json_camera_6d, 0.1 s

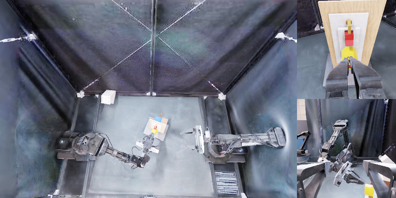R 190 227 934, -100 -2 -4, 0 -90 44, 58. L 27 236 1116, 35 -70 62, 93 33 -16, 0. Camera 1251, 1 -44 -90
{"right": {"position": [0.190, 0.227, 0.934], "rotation": [0.049, -0.436, -0.899, -0.001, -0.900, 0.436], "gripper": 0.058}, "left": {"position": [0.027, 0.236, 1.116], "rotation": [0.089, -0.630, -0.771, 0.931, 0.328, -0.160], "gripper": 0.000}}

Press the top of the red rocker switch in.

{"right": {"position": [0.190, 0.227, 0.934], "rotation": [0.048, -0.436, -0.899, -0.001, -0.900, 0.436], "gripper": 0.059}, "left": {"position": [0.033, 0.224, 1.107], "rotation": [0.094, -0.630, -0.771, 0.927, 0.337, -0.162], "gripper": 0.000}}
